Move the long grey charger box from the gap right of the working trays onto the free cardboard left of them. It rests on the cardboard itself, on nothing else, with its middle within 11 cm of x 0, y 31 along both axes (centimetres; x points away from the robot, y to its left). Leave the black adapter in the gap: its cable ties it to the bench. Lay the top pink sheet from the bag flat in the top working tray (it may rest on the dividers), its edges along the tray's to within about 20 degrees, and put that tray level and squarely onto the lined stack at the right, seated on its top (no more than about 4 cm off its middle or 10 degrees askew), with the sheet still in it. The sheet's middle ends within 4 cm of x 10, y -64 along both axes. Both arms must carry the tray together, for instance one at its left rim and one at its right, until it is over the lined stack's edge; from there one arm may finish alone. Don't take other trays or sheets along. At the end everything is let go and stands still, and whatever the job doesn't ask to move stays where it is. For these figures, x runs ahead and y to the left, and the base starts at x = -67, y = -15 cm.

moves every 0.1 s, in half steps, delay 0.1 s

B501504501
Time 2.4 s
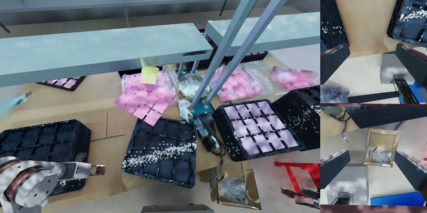C558 R640645238497596528600503499078e657633161 L437639254500600504600500504079e433620191 E500548

R504496504 L502494504 B503509504
R504496506 L502494504 B504514505
R502498504 L502496502 B506517506
B506518506
R502496502 B507518507
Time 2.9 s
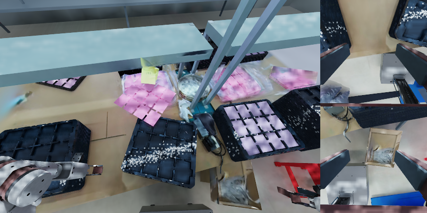C558 R637645239497596527600503499078e654633162 L434639254500600503600500504079e429620191 E500548

B507518507
B507518507
B507518507
B506518507
B506518508
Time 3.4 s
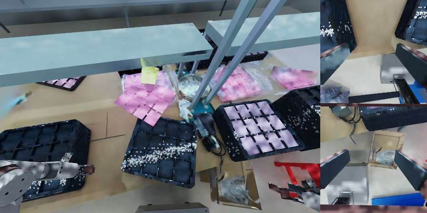C558 R629645242496596528600503501078e647633166 L425639254500600503600500506079e422620191 E500548

B506518508
B507518507
B507518508
B507518507
B507518507
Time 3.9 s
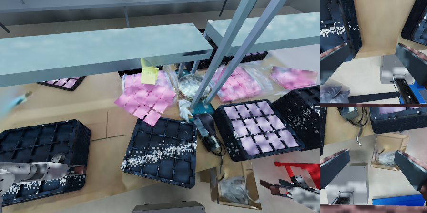C558 R621645245496596528600503502078e641633170 L417639254499600503600500507079e415620190 E500548

B507518507
B507518507
B507518508
B506518508
B506518507
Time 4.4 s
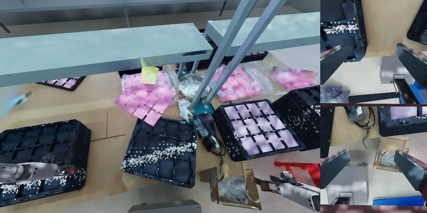C558 R613645249496596527600503504078e634633173 L409639253499600503600500509079e408620190 E500548

B506517507
B507517507
B507517507
B507518507
B507518507
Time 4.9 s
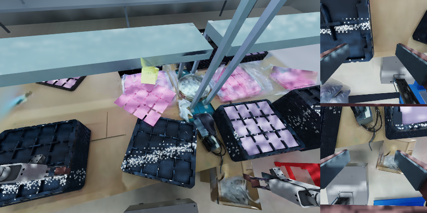C558 R605645251495596527600503506078e627633176 L401639253499600503599500511079e401620189 E500548

B507518507
B507518507
B507518508
B506518508
B506518507
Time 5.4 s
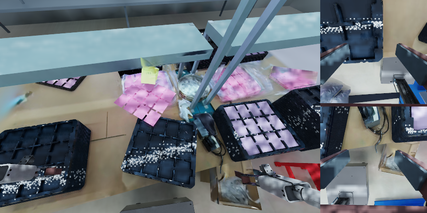C558 R597645254495596527600503508078e621633179 L393639252499600503599500512079e394620188 E500548

B506518507
B507518507
B507518507
B507518507
B507518508
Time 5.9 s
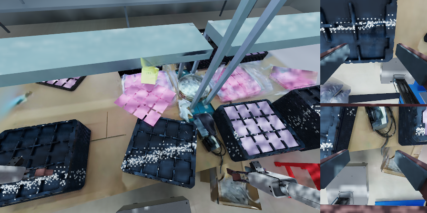C558 R588645257494596527600503509078e614633182 L385639251499600503599500514079e387620187 E500548

B505513506
B504508503
hold
hold
hold
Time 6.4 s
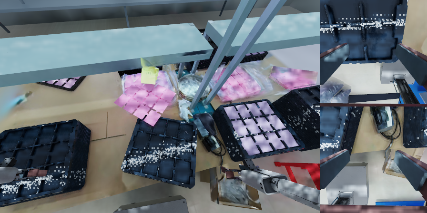C558 R583645258494596527599503510078e609633184 L380639250499600503599500515079e383620187 E500548

hold
R499502510e498500500
R493510533503496505500e494500501
R487518565509490507500e486502500
R486528589511488510500e479502505
R485540605512488512500e477502507
R487548611514488512500e475502507
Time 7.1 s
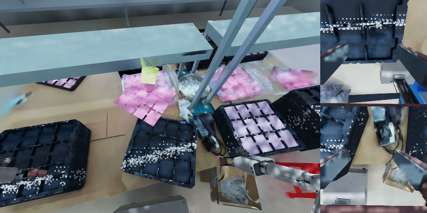C558 R581650275487593534598507519078e606633185 L380639250499600503599500515079e383620187 E500548

R488554613517488510500e471502506
R491558608519490509500e471502506
R493562598517492506500e471500506
R495562582514494504500e475500509
R497554566512496504500e479500505
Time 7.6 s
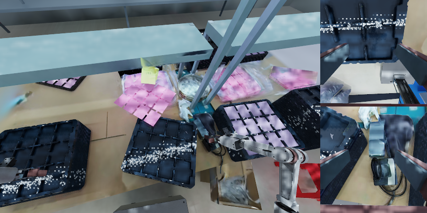C558 R579665305476584548595510530078e599634187 L380639250499600503599500515079e383620187 E500548

R498540544510498501500e483500504
R499526524e490500501
R499510506e496500501
hold
hold
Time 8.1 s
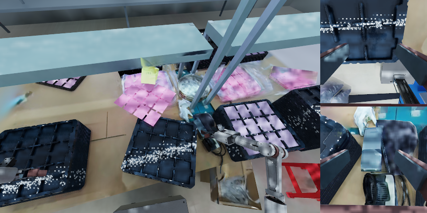C558 R578673313474581552594509532078e596634188 L380639250499600503599500515079e383620187 E500548

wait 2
R498512500500500500491
R500524500500500500491
R500528498500500502493
R498528498
R498528498
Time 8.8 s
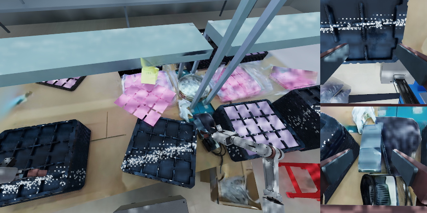C558 R578677314474581553594510532069e596634187 L380639250499600503599500515079e383620187 E500548

R498528498500502500500
R500520498
R498520498
R496526497
R497528495
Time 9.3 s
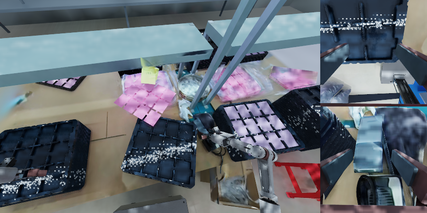C558 R578683314474581553594510531069e595635185 L380639250499600503599500515079e383620187 E500548

R498522498
R500510500500500500460
R500502500500500500460
R500500500500500500460
R500500498500500500460
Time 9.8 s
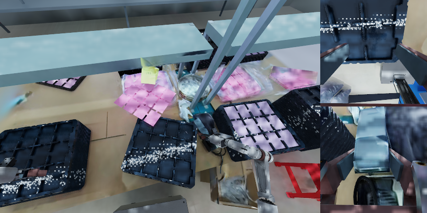C558 R577687313474580553594510532053e594635184 L380639250499600503599500515079e383620187 E500548

R500500498500500500460
R500502500500500500460
R504454501
R508406501
R505390505503500496460
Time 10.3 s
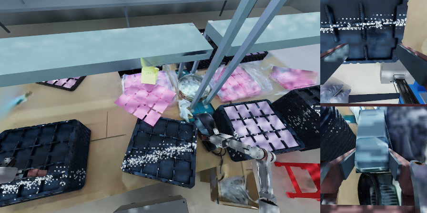C558 R578682312474581552594510532050e595635185 L380639250499600503599500515079e383620187 E500548

R503388506503500494460
R494388503503500494460
R486390500503500494490
R490436501
R495482503
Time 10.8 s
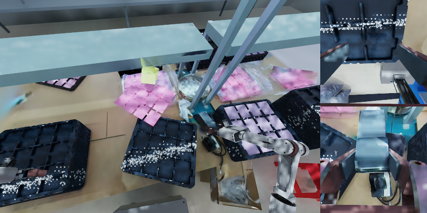C558 R577654313477582553595506532050e595632194 L380639250499600503599500515079e383620187 E500548

hold
hold
hold
R484498502502498502490e496500499
R431500505501492504490e481498507
R364502505499484508490e463494517
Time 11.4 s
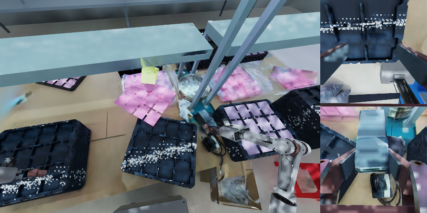C558 R574653313476581553594506533050e593631195 L380639250499600503599500515079e383620187 E500548

R300498501499474510490e448490527
R255494488499468510490e435484531
R224490468499464510490e425480534
R207488441499460508490e416474535
R209488415499458504490e414470535
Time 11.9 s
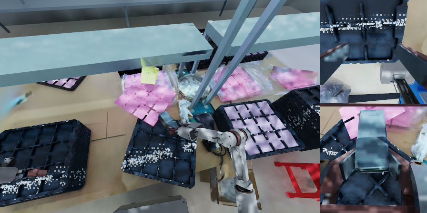C558 R513652309456579543581515556050e578628202 L380639250499600503599500515079e383620187 E500548

R225486397500460500490e415464533
R253490385503462496490e419460531
R287498380505466493490e426460524
R323506380507470491490e431462519
R363512396507474491490e443466514
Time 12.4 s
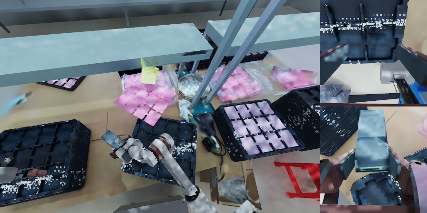C558 R447651280446580527558512581050e557619210 L380639250499600503599500515079e383620187 E500548

R399514415505480491490e452470511
R434512440505486493490e467476507
R462506466505492497490e481488503
R488502488e494496501
hold
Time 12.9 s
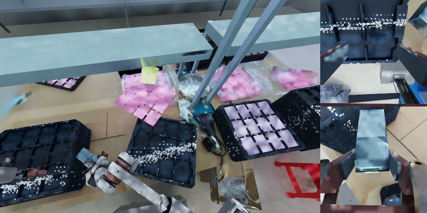C558 R427654264447581524547505588050e548612212 L380639250499600503599500515079e383620187 E500548

hold
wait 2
R496516499e502500500
R490560497500498500490e508504501
R493604495e514508500
R505628497e518510501
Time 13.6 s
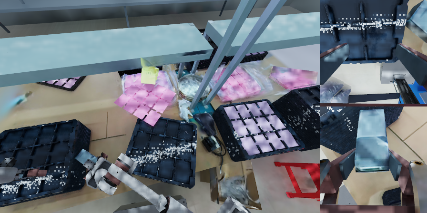C558 R424661263446581523546505589050e548613212 L380639250499600503599500515079e383620187 E500548

R514620502e516510500
R516582504e510506499
R510534503e504502501
R502504500
hold
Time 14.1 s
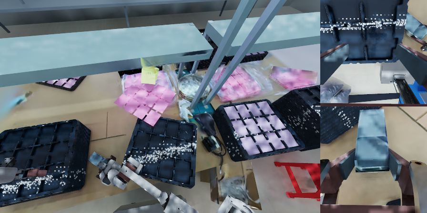C558 R427683264447581523546505589050e552615212 L380639250499600503599500515079e383620187 E500548

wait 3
R498512502500502500490
R496524501
R498516498
R500504498500500500520
R500500500500500500520
